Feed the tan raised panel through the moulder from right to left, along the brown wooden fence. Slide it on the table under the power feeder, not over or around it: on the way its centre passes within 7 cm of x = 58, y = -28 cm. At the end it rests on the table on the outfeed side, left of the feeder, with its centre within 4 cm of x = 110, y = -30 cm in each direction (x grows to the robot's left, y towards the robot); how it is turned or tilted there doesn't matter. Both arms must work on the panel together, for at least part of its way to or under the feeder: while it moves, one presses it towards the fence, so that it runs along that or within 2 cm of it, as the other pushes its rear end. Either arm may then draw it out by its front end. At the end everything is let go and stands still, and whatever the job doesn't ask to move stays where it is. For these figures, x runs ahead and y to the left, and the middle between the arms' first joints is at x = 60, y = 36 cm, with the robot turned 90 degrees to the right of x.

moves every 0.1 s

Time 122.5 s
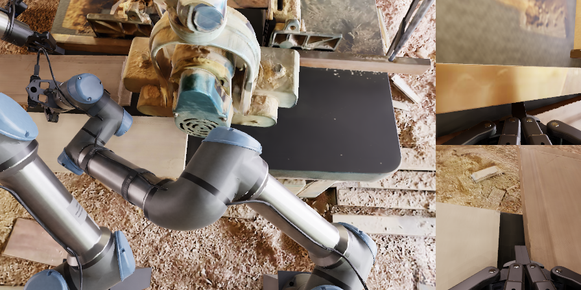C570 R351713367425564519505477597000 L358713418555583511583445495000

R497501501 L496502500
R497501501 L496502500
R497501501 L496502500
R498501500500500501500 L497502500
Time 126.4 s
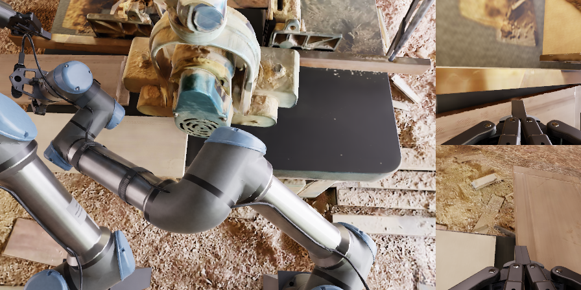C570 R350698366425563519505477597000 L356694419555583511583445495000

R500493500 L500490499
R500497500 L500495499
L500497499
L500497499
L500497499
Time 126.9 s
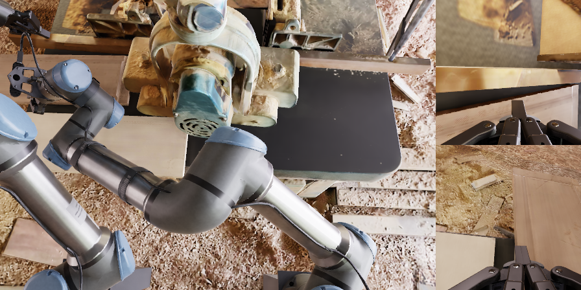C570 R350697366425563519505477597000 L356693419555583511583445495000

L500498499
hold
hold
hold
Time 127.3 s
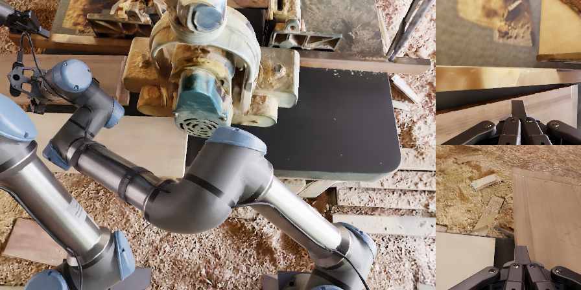C570 R350697366425563519505477597000 L356693419555583511583445495000

hold
hold
hold
hold
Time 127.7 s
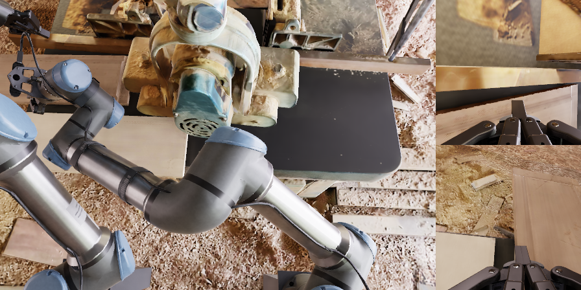C570 R350697366425563519505477597000 L356693419555583511583445495000

hold
hold
hold
hold
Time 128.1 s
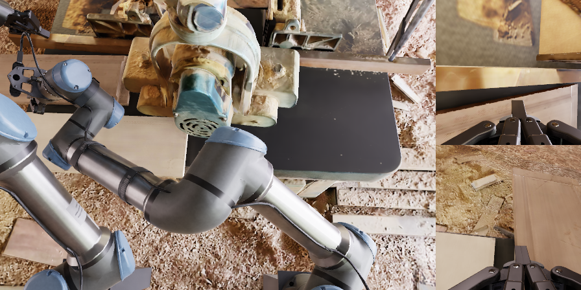C570 R350697366425563519505477597000 L356693419555583511583445495000

hold
hold
hold
hold
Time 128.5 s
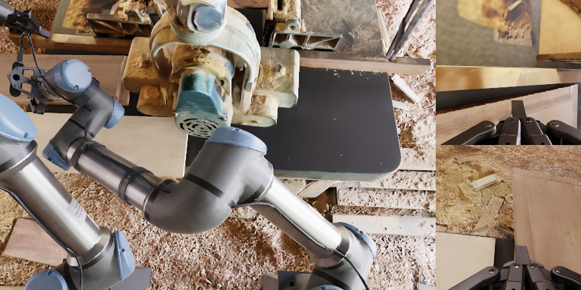C570 R350697366425563519505477597000 L356693419555583511583445495000

done
